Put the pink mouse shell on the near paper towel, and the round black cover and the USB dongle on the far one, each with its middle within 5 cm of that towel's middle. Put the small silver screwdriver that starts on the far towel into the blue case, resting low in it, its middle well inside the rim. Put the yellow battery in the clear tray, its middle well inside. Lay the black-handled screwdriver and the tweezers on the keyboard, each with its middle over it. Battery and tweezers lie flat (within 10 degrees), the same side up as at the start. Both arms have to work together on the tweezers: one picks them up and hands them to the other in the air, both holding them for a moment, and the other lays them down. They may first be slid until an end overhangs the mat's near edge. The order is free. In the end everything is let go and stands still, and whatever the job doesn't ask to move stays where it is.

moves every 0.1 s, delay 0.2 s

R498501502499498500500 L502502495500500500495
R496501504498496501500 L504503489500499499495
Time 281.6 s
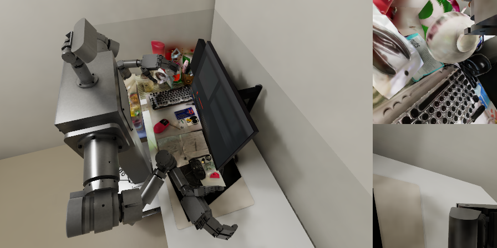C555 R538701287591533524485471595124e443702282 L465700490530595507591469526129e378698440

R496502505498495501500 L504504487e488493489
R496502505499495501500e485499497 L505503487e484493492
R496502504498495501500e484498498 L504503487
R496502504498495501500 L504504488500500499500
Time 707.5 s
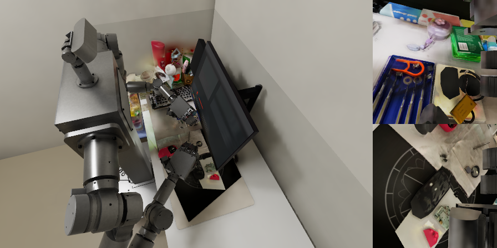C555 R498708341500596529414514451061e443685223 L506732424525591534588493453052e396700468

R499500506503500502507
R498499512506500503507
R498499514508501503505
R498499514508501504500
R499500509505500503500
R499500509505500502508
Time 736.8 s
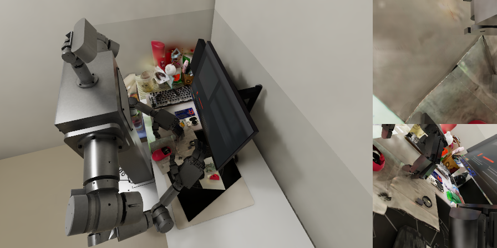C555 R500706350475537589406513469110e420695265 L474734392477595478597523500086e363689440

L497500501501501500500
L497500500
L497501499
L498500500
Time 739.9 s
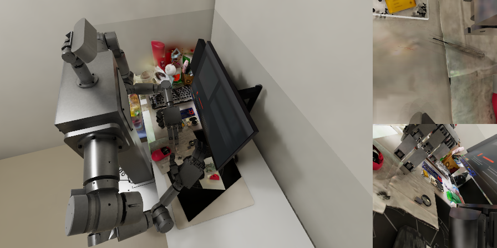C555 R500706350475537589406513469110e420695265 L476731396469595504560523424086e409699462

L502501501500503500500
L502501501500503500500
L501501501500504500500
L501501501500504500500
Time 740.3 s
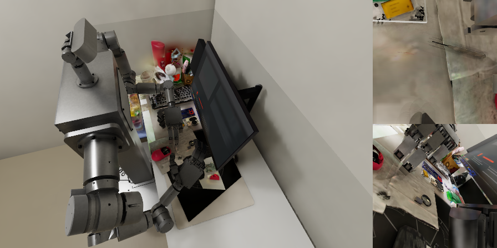C555 R500706350475537589406513469110e420695265 L476731397469595506557523421086e412698462

L502501501500503500500
L502501501500503500500
hold
hold
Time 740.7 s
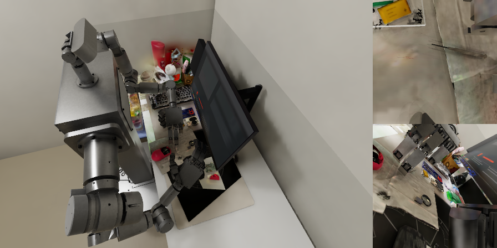C555 R500706350475537589406513469110e420695265 L477732397469595507552523418086e416697463

hold
hold
L500502499
L501504498
L501505498
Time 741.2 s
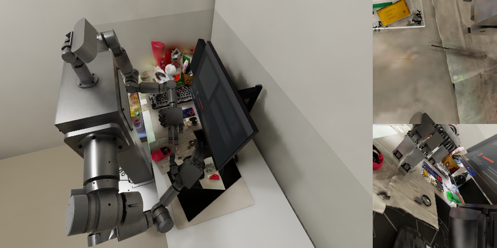C555 R500706350475537589406513469110e420695265 L477732397469595508552523418086e417697463

L501505498
L501503503
L501501508
L501500508
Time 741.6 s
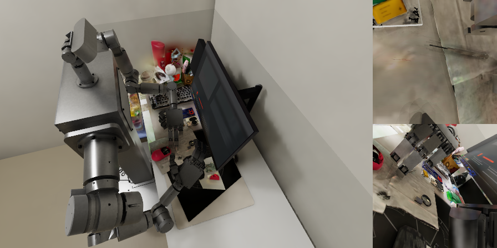C555 R500706350475537589406513469110e420695265 L477734396469595507551523417086e417697463

L501500507
L501500507
L501500507
L501500506
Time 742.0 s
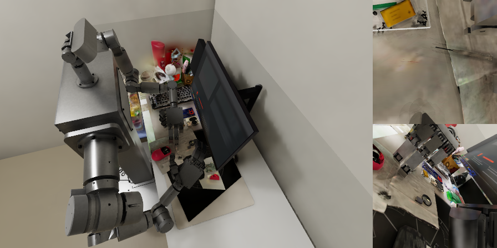C555 R500706350475537589406513469110e420695265 L478734399469595507551523417086e417696464

L501500505
L500500505
L500501504
L501500504
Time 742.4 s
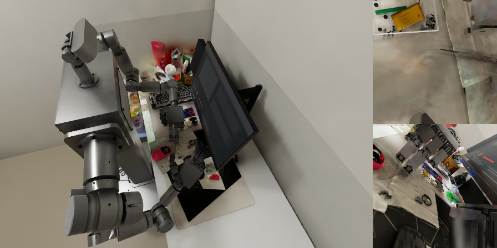C555 R500706350475537589406513469110e420695265 L478734402469595507551523417086e418696465

L501500504
L500500503
L500500502
L501500503
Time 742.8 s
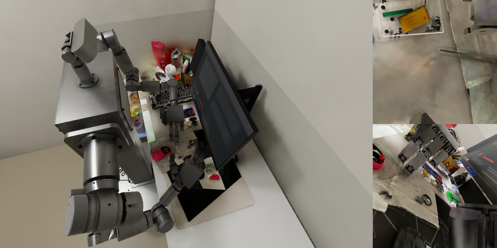C555 R500706350475537589406513469110e420695265 L478734403469595507551523417086e418696466

L500500503
L500500502
L500500502
L500501503
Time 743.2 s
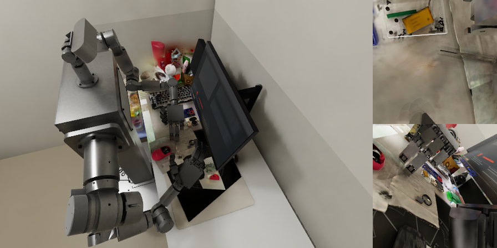C555 R500706350475537589406513469110e420695265 L478734404469595507551523417086e418696467

L501501503
L500500502
L500500502
L501500503
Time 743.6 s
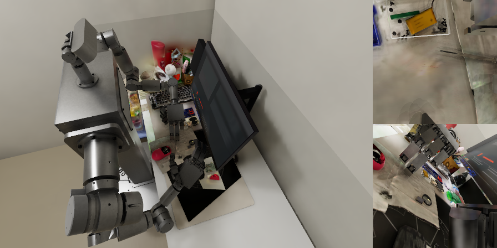C555 R500706350475537589406513469110e420695265 L478734405469595507551523417086e418696467

L501500503
hold
hold
hold
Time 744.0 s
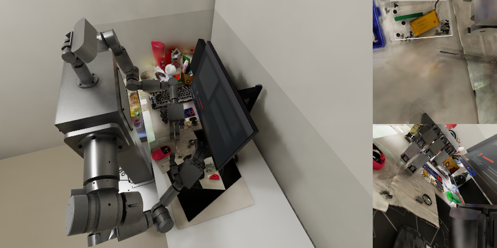C555 R500706350475537589406513469110e419695265 L479734406469595507551523417086e418696468

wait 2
R496504502496500502500
R492508504491499504500
R491510505489499504500
R495507503493499502500
R494507503493499502500
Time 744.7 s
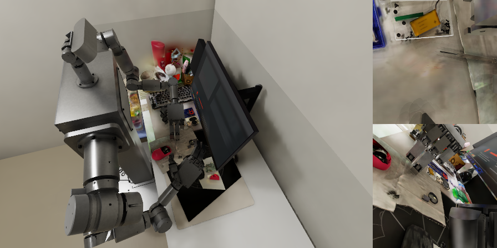C555 R499707350474544586406507468110e417694263 L479734406469595507551523417086e418696468

R492509504490499503500
R491510505489499504500
R495506503493499502500
R494506502493499502494
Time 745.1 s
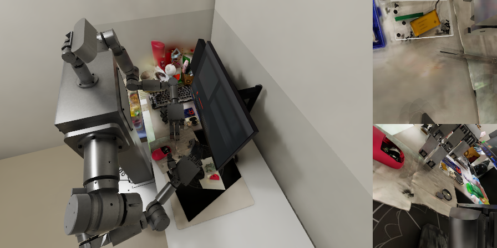C555 R496711352471553579406499466110e415693258 L479734406469595507551523417086e418696468

R492508504490499503494
R491511505489499504500
R494507503493499502500
R495506503494499502495
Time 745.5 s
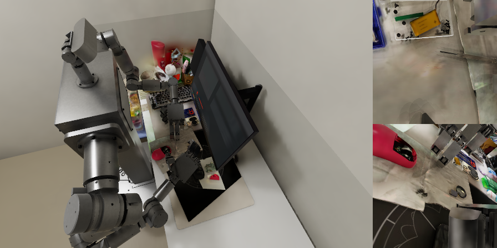C555 R493714354467562571407490465103e415692253 L479734406469595507551523417086e418696468

R493507504492499503495
R493508504491499503500
R494507503492499502500
R494506503493499502500
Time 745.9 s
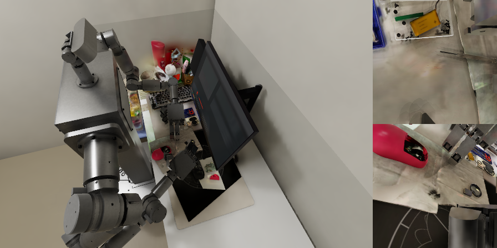C555 R490717356463568564408482465098e419692247 L479734406469595507551523417086e418696468

R495506503493499502500
R496505502494499502500
R496504502495499502500
R496504502495499502500
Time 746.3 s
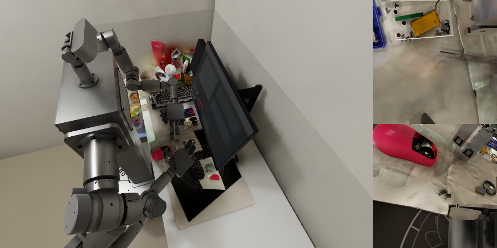C555 R488720357460573555409476466098e424693243 L479734406469595507551523417086e418696468

R496504502495500502500
R498503502497500501500
R498502502498500501500
R498503501497500501500
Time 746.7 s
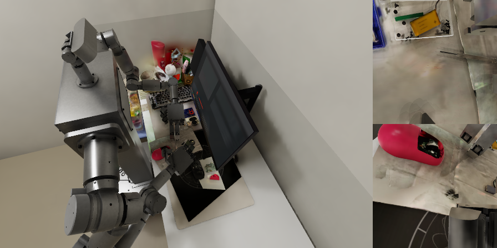C555 R486721358458575550410471467098e428694242 L479734406469595507551523417086e418696468

R497503501497499501500
R498502501497499501500
R498502501
R498502502498500501500
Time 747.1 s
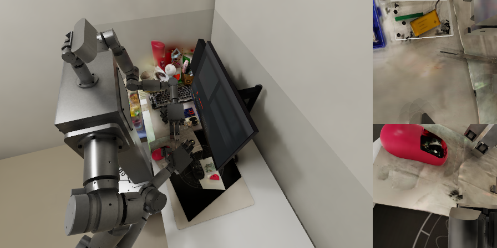C555 R485723359456577547411468468098e431695243 L479734406469595507551523417086e418696468

R499502501
R499501501498500500500
R499501501498500500500
R498501501498500501500
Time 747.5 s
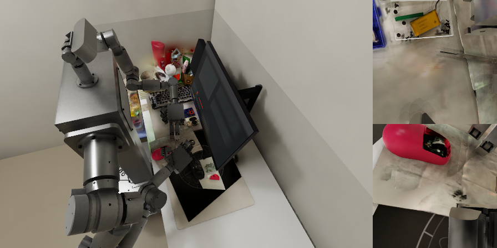C555 R484723359455578544411467469098e432696243 L479734406469595507551523417086e418696468

R498502501
R499501501498499501500
R499502501
R499502501498500500500e498501504
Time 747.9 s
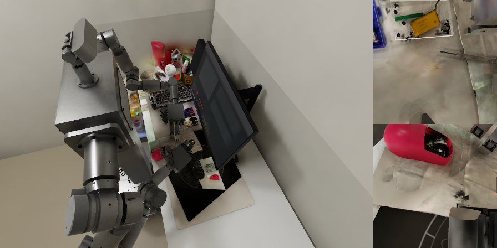C555 R484724359454579542411465470098e433696244 L479734406469595507551523417086e418696468

R499501501
R498501501499500501500
hold
hold
